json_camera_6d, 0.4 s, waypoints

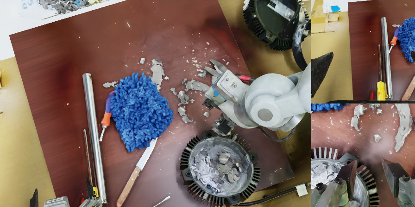R 150 44 1153, -20 17 97, 62 -74 26, 37. L -191 164 980, -19 -60 77, 97 -21 8, 101. Camera 1194, 0 -29 -96
{"right": {"position": [0.150, 0.044, 1.153], "rotation": [-0.762, -0.646, -0.042, 0.616, -0.744, 0.257], "gripper": 0.037}, "left": {"position": [-0.191, 0.164, 0.980], "rotation": [-0.118, -0.768, -0.629, 0.974, -0.212, 0.076], "gripper": 0.101}}

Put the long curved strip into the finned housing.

{"right": {"position": [0.141, -0.043, 1.199], "rotation": [-0.863, -0.455, -0.220, 0.397, -0.880, 0.262], "gripper": 0.036}, "left": {"position": [-0.191, 0.164, 0.980], "rotation": [-0.118, -0.768, -0.629, 0.974, -0.212, 0.076], "gripper": 0.101}}
